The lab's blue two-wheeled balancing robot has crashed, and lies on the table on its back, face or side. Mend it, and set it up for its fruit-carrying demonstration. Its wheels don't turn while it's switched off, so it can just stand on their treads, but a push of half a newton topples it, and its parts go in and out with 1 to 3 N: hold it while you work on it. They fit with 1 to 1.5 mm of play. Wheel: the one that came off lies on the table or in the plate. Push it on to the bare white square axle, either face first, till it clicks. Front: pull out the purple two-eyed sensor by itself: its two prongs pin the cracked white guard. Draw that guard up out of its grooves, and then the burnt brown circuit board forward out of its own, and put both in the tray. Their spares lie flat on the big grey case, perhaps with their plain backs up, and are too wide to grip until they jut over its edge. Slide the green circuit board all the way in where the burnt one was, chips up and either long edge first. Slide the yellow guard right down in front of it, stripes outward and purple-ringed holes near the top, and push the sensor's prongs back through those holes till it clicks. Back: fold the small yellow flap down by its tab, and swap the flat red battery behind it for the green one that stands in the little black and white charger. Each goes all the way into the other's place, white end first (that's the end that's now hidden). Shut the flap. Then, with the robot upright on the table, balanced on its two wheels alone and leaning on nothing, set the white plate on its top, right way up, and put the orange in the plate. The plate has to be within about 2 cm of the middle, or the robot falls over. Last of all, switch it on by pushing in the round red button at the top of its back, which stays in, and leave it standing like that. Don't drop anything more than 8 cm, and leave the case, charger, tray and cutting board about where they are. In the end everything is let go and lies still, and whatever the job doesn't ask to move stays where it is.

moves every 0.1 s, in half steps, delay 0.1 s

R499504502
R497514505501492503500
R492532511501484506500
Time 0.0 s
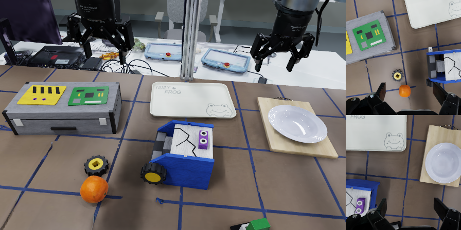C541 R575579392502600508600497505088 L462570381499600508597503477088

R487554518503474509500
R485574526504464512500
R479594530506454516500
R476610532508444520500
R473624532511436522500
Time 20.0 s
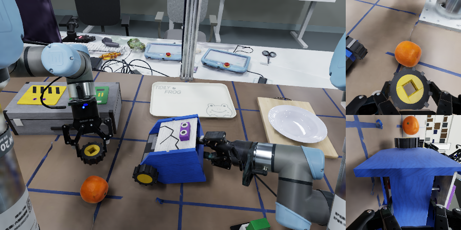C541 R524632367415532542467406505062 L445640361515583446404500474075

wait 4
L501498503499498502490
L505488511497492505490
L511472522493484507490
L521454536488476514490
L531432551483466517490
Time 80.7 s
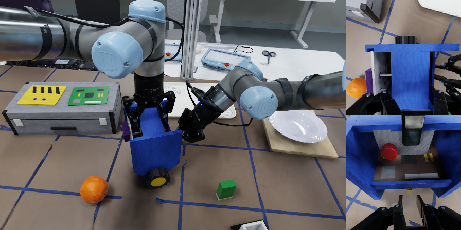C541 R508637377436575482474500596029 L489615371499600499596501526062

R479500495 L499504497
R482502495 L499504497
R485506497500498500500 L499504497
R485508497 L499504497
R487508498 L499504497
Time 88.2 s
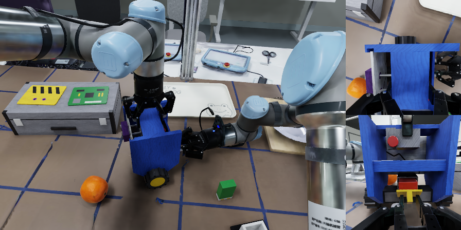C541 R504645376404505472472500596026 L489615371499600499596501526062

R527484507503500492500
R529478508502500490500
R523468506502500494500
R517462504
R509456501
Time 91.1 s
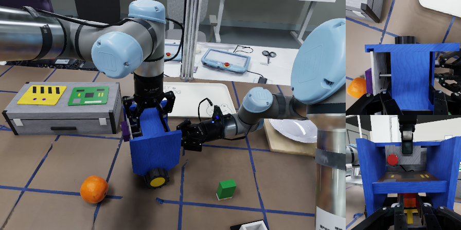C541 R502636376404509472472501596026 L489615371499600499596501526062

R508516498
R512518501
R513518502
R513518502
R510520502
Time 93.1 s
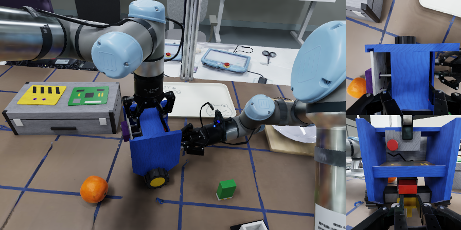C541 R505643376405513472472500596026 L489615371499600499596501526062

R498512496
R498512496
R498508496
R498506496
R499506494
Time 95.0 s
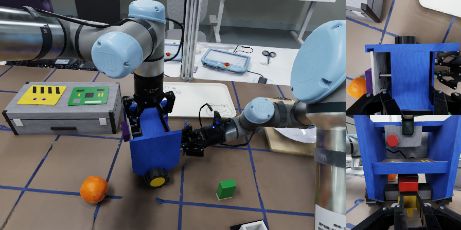C541 R505644376405516472472501596034 L489615371499600499596501526062

R497462501506500485515
R498462499506500485500
R498470499504500488500
R498478499503500492500
R498486499
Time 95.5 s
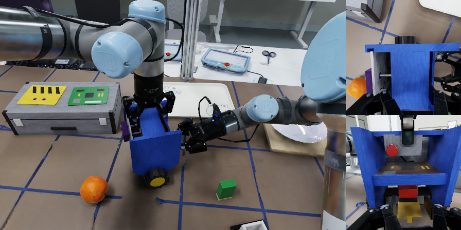C541 R504639376407523472472501596057 L489615371499600499596501526062

R498492499
R500496500
hold
hold
hold
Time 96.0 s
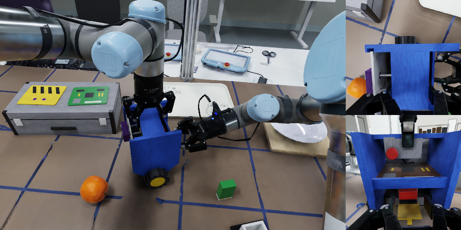C541 R504638376407524472472501596057 L489615371499600499596501526062

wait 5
R486504495
R455512488499500497500
R426516477
R418518475
R433514478
R455510484
R475506490
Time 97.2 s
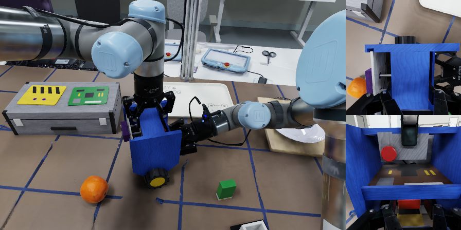C541 R495639373407526472472500596057 L489615371499600499596501526062

R487504494
R494504498
R497504498
R498504499
hold
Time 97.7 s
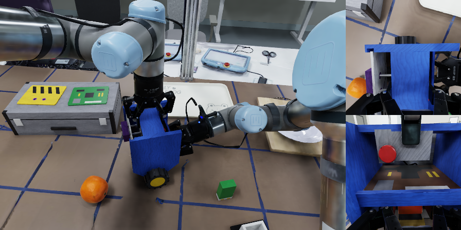C541 R493640372407526472472501596057 L489615371499600499596501526062

hold
hold
hold
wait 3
R502498501500500500460
R502498501500500500460
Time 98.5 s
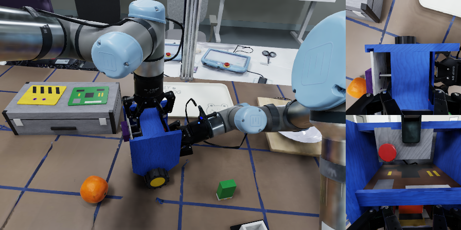C541 R493640372407526472472501596057 L489615371499600499596501526062

R500498500500500500460
hold
R501498503502500501460
R499500502500500500460
R499500502500500500460
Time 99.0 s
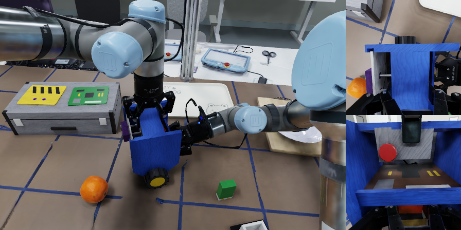C541 R493640372407525472472501596045 L489615371499600499596501526062

R499500502
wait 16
R512500504
R523500506
R524500507
R533500508
R536500511
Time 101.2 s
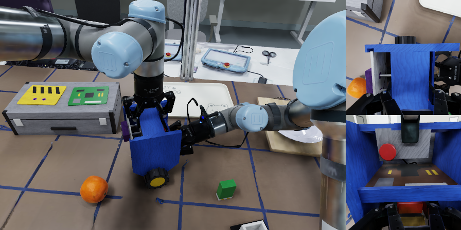C541 R495640373407525472472501596045 L489615371499600499596501526062

R530500509
R535500510
R536498511
R531498507
R533498508
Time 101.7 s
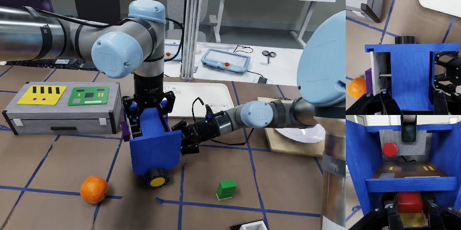C541 R500640374407525472472501596045 L489615371499600499596501526062

R533498508
R531498507
R531498507
R530498509
R529498508
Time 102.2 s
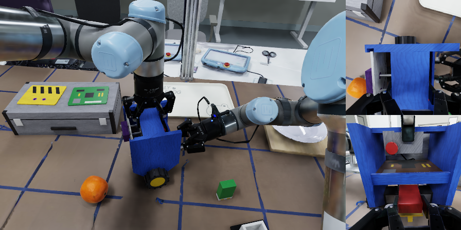C541 R504640376407525472472501596045 L489615371499600499596501526062

R526500508
R524500507
R523500506
R521500505
R519502504
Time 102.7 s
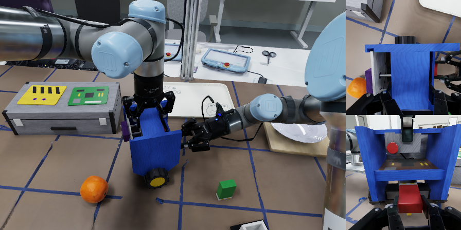C541 R508640377407526472472501596045 L489615371499600499596501526062

R518502503
R515502503
R513502502
R512502501
R512502501
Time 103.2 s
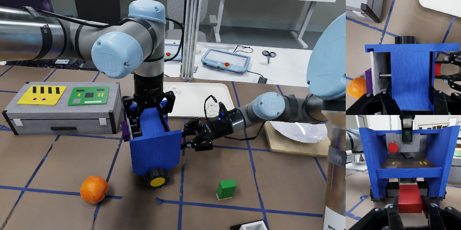C541 R511640378407526472472501596045 L489615371499600499596501526062

R510502500
R509502501
R509502501
R509502501
R509502501
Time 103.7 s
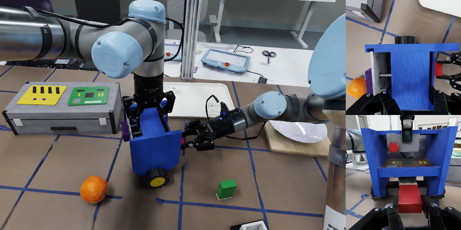C541 R512640378407526472472501596045 L489615371499600499596501526062

R509502501
R509502501
R509502501
R509502501
R509502501
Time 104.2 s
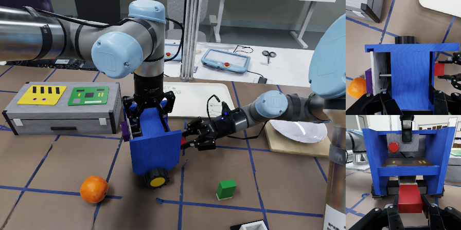C541 R513640379407526472472501596045 L489615371499600499596501526062

R507502500
R506502499
R504502498
hold
hold
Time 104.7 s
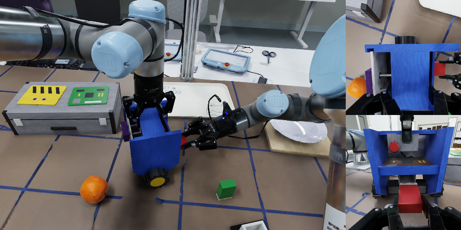C541 R514640379407526472472501596045 L489615371499600499596501526062

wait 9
R503494499498500499490
R511482491491498492490
R525462481481496482490
R543438466470494469490
R560416452459494457490
R575398440453494445490
R588388430447496436490
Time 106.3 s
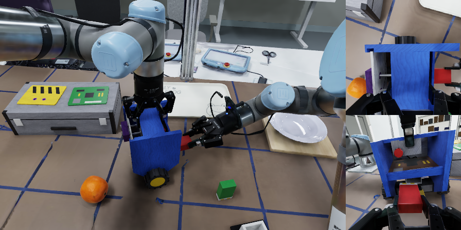C541 R518634374411532467470516594045 L489615371499600499596501526062

R595382423448500432490
R598384419450502429490
R595392423455506432490
R584406432463506440490
R565428448473506455490
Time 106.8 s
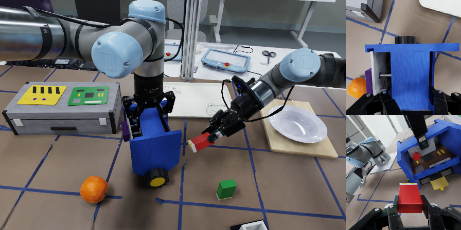C541 R532618363426549455481549585045 L489615371499600499596501526062

R544452465484504470490
R526470479491502482490
R514482490497502491490
R508490496
R503494499
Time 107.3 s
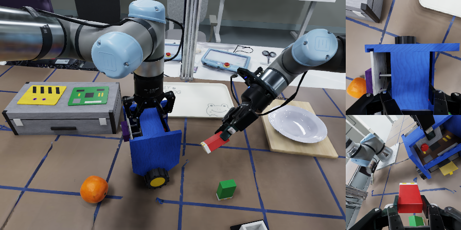C541 R538611358433556451491559580045 L489615371499600499596501526062

R502496501
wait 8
R499500497498500499490
R500502490496500495490
R502506477492502487490
R503512463489504478490
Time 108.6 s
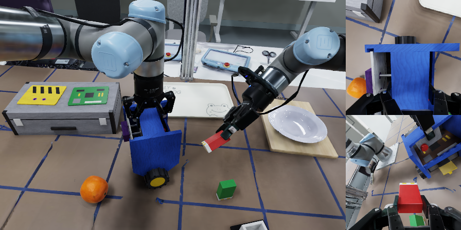C541 R539611358434557452493559580045 L489615371499600499596501526062

R505516447484506470490
R508522435483510461490
R512526423481514453490
R518532415480518445490
R522536408480522437490
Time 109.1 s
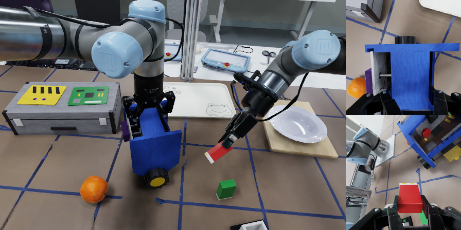C541 R540613350442564449506566575045 L489615371499600499596501526062

R527538405482526431490
R531542402484530428490
R537544401486534425490
R542544405490540423490
R547546408496544422490
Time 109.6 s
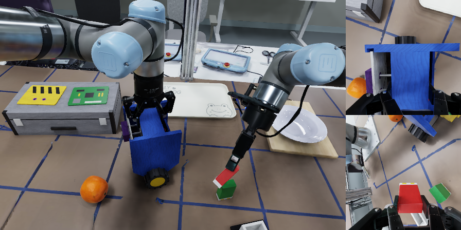C541 R544619336460576450539564566045 L489615371499600499596501526062

R550544413500546422490
R553544417505550423490
R554542426509552428490
R554538433514552431490
R552536439515552437490
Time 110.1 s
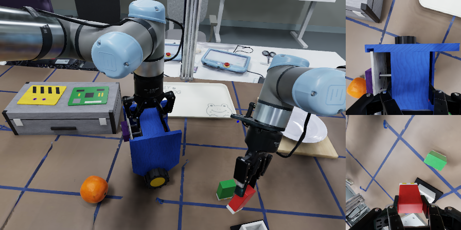C541 R551625323482588457575541551045 L489615371499600499596501526062

R549532447517550444490
R548528453518546449490
R542524461518542457490
R537520467518536464490
R530516475515530471490
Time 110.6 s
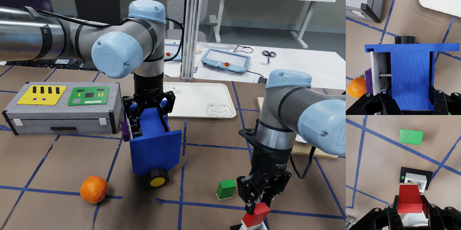C541 R559630314500595468595510530045 L489615371499600499596501526062

R521510483512522479490
R515506489506514487490
R509504494505508493490
R505502496
hold
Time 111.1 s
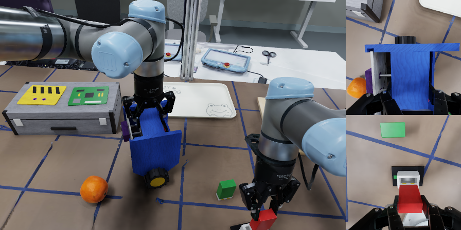C541 R561631312505596472598501522045 L489615371499600499596501526062

hold
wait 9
R499506502
R499512502
R499516502
R499518502
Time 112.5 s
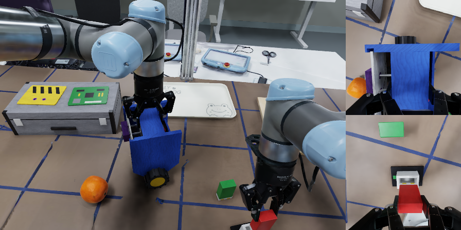C541 R561632312505596472598501521045 L489615371499600499596501526062

R499518502
R499516502
R500516500
R498514499
R498514499
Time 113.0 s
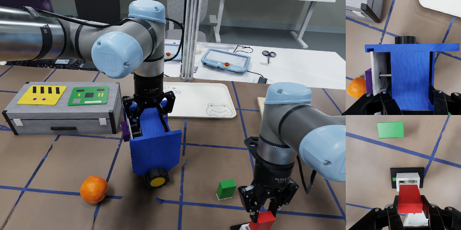C541 R561634313505596472598501521045 L489615371499600499596501526062

R498512499
R498512499
R498510499
R500510500
R500508500
